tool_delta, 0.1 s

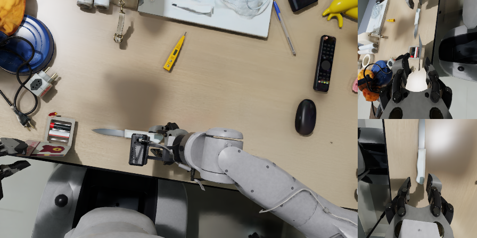R 77 817 -72, -46 88 5, 11 1 99, 43. L -226 761 -96, 83 52 20, -1 38 -92, 36. Camera 857, 17 99 -2, 99 -17 0

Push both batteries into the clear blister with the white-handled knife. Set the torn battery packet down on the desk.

R500503465499500500501 L499504458498499500501
